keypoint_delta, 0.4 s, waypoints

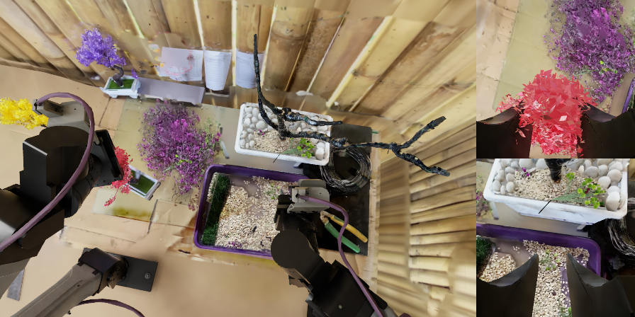R 110 573 88, 0 39 92, 100 0 0, 29. L -275 525 155, -11 69 71, 99 0 15, 35. Camera 763, -1 96 28, 100 1 0

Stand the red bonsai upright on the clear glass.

R499500500499500502508499501 L543525489420490497493490498
